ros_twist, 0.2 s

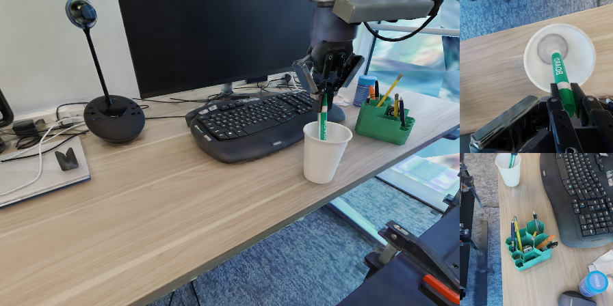R 562 84 152, -4 1 -100, 18 98 0, 17. Camera 254 455 330, 75 -40 -53, -49 -87 -3

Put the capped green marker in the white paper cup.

twist: {linear: {x: -0.005, y: 0.001, z: -0.040}, angular: {x: 0.00, y: 0.00, z: 0.00}}
gripper: {position: 0.000}
